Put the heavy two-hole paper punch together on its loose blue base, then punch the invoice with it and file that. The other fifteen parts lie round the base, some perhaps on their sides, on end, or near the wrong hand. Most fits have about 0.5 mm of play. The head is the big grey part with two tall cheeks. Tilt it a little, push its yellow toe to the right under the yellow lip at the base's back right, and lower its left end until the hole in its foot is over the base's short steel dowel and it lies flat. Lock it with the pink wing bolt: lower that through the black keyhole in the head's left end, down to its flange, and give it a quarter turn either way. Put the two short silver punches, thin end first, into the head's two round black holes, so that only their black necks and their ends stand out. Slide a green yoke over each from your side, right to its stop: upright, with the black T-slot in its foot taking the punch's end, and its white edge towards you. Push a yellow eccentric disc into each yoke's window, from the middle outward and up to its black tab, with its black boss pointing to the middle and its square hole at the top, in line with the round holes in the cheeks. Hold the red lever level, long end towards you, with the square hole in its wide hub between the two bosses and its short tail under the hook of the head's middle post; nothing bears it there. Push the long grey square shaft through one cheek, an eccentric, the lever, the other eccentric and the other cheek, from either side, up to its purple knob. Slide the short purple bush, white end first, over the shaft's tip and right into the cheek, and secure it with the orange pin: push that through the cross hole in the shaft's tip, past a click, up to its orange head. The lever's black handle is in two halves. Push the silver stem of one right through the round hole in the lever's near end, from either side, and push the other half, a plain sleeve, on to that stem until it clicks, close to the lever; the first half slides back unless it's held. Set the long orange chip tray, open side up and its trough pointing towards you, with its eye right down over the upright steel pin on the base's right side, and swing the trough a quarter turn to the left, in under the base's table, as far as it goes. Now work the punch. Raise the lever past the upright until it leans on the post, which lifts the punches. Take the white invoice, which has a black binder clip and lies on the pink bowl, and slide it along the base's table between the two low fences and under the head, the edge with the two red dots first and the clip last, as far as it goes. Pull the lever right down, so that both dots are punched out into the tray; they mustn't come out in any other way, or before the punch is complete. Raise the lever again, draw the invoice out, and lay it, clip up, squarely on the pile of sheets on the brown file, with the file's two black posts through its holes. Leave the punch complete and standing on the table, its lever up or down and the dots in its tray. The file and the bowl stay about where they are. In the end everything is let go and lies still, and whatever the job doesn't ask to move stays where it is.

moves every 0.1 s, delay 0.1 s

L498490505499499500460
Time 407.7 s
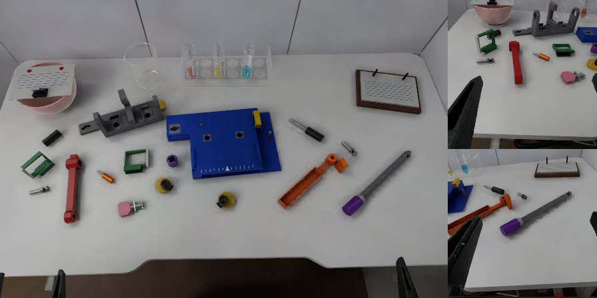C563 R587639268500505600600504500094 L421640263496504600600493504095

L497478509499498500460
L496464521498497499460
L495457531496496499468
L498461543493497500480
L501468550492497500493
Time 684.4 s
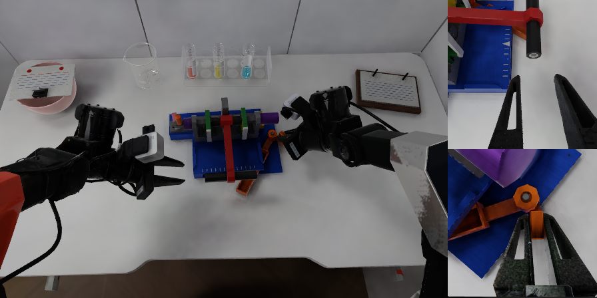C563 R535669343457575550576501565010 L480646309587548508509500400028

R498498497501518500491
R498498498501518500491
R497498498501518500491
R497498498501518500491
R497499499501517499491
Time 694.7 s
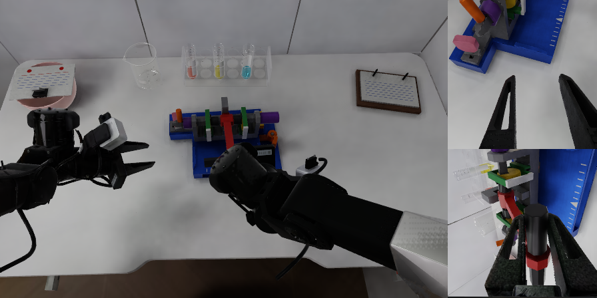C563 R514638317494565575506576435017 L461646321580546539543502410036

R498477514505501502490 L473500516501487499500
R498480516504501501490 L472502516501487499500
R497481518504500500490 L469502519501485499500
R497483517504500501490 L474503515500487499500
R498486519504500501490 L473503515500487499500
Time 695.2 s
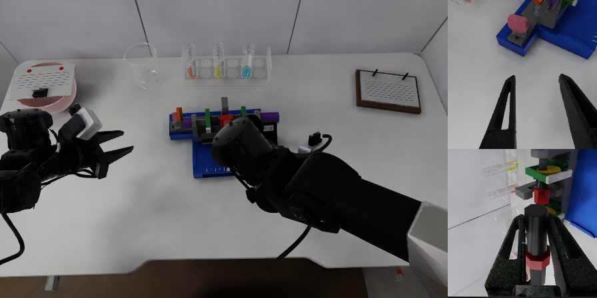C563 R514627325494559580504580441017 L448645329570543557562503422036

R497485522504500501490 L469503518500485499500
R498488519 L474503515500488500500
R498491520503500500490 L473504515500488499500
R497489524504500500490 L469503518501485499500
R498492521503500501490 L474504515500487499500
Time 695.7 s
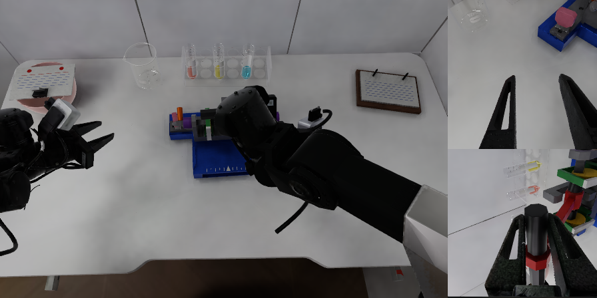C563 R513621335494554584504584446017 L435645336556541572578503438036

R497495522503500501490 L474504515500488499500
R497495525504500500490 L470503519501486499500
R497497521 L474503516500488499500
R497499522503500501490 L473504516500487499500
R497500525504499501490 L469503519501485499500
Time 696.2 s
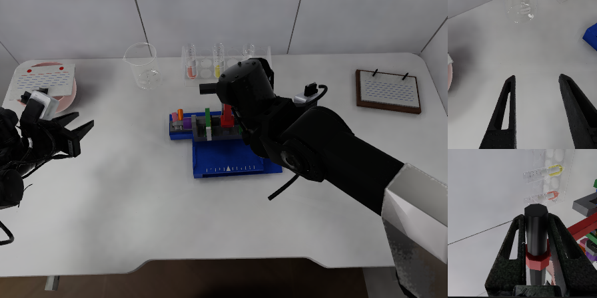C563 R513619345494550587504587450017 L422646343540539583589502455036

R498501522503499501490 L474503515501488499500
R497503522503500500490 L474504515500488499500
R496505524504500500490 L470504518500486499500
R496506520503500501490 L475503516501489499500
R497505514502499501490 L474505516500488499500
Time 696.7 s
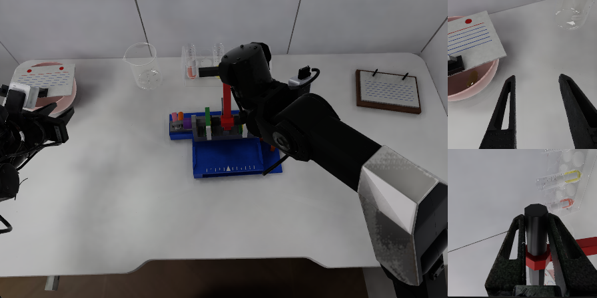C563 R512621357494544589503590456017 L409646350522537590597502476036

R497503511502499500490 L470505518500486498500
R497502509 L475504515500489499500
R497501504 L478505513500490499500
R497499500 L480504512500490499500
R497499499 L481504511500491499500
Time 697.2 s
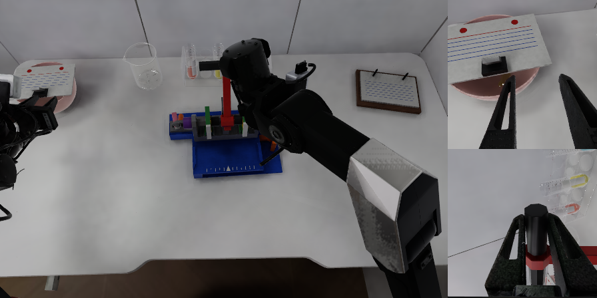C563 R512622361494543590503590457017 L398646357504536593600501495036

R497498499 L485504509500493499500
R497498499 L488504508500494499500
R497499499 L490504506500495499500
R497499499 L491503505500496499500
R497499499 L491503505500497500500
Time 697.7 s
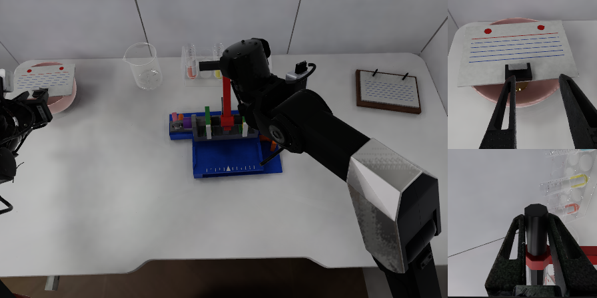C563 R512622361494543590503590457017 L392647360495535594600500505036

R498499500 L492502505500497500500
L492502505500496500500
L493502504500497499500
L496503502
L498503501
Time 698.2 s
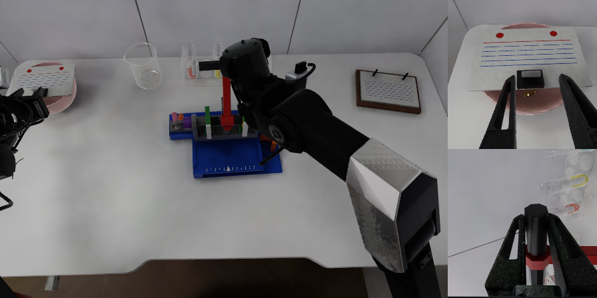C563 R512622361494543590503590457017 L389646361491534594600500509036

L499502500
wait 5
L499504504
L500506507
L500509510
L500511510500500501500
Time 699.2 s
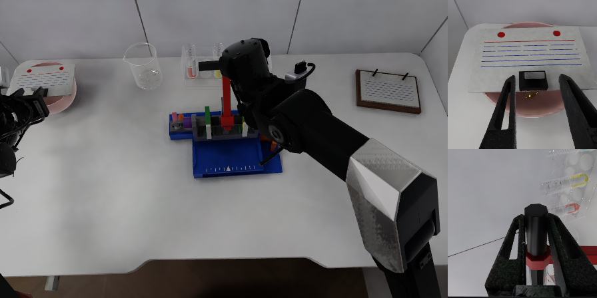C563 R511622361494543590503590457017 L389648363491534593600499510036

L500511510
L500510508
L501508507
L502507507
L502506507
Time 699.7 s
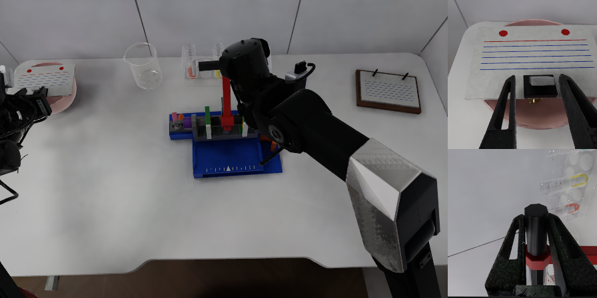C563 R511622361494543590503590457017 L387652366490535593599500510036

L503505505
L503504504
L503503504
L503502504500500501474
L504501502500500501474
